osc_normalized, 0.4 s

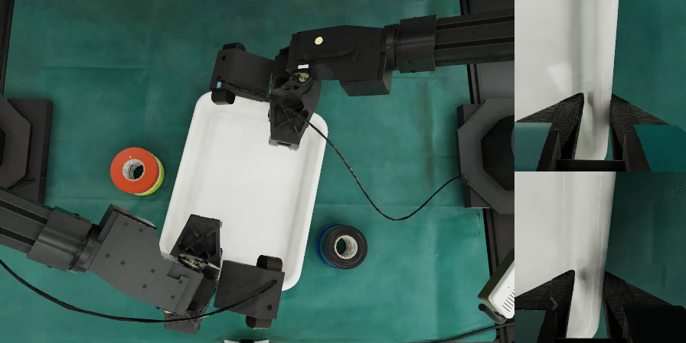R 63 -71 54, -1 -2 -100, 98 -20 0, 17. L -188 73 58, 1 1 -100, -98 19 -1, 15. Camera -137 3 676, 16 -3 -99, 1 -100 3

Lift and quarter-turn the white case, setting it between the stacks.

[0.003, 0.002, -0.071, 0.001, 0.001, 0.008, 1.00, 0.002, -0.002, -0.071, -0.007, 0.000, 0.001, 1.00]
